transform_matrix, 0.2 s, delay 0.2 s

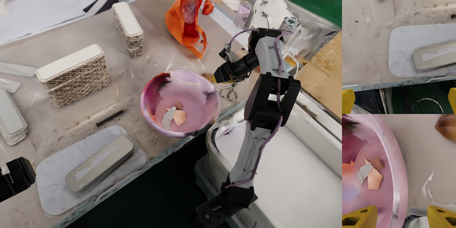R 377 -428 148, 32 45 -83, -1 -88 -48, 49. L 274 278 312, 47 0 -88, 3 -100 1, 94. Camera 9 22 811, 42 -27 -86, -48 -88 4
right matrix: 0.947 -0.014 0.320 0.377 -0.165 -0.878 0.449 -0.428 0.274 -0.478 -0.834 0.148; gripper: 0.049
left matrix: 0.885 0.025 0.466 0.274 0.027 -1.000 0.004 0.278 0.466 0.009 -0.885 0.312; gripper: 0.094

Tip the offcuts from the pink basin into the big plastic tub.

right matrix: 0.946 -0.010 0.325 0.380 -0.163 -0.880 0.447 -0.421 0.282 -0.475 -0.833 0.140; gripper: 0.048
left matrix: 0.884 0.025 0.466 0.274 0.027 -1.000 0.003 0.277 0.466 0.009 -0.885 0.312
